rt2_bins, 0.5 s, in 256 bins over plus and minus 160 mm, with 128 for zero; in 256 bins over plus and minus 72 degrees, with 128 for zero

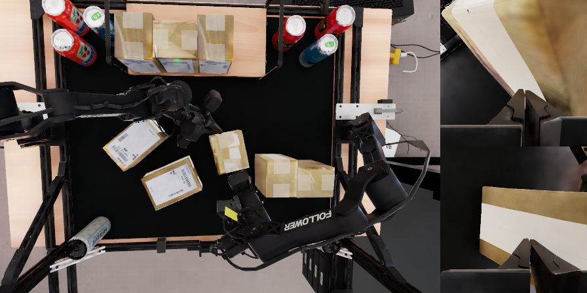R -119 -78 85, 65 31 -69, 63 28 73, 0. L -2 -36 76, -43 -81 -39, -71 57 -42, 0. Camera 6 6 751, -8 -7 -99, 0 -100 7

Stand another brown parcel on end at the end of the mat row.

0 118 127 131 130 130 127 255 139 130 130 127 128 128 253
